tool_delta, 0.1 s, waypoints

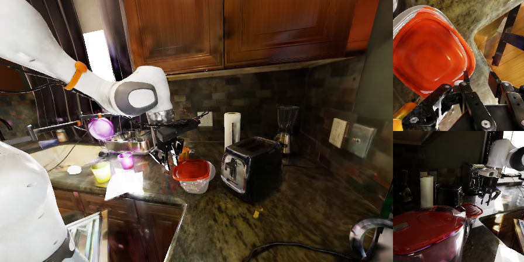R -114 273 474, 6 100 6, -73 9 -68, 35. Camera 426, -2 29 96, 100 7 0

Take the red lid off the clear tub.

R502497514502500497500
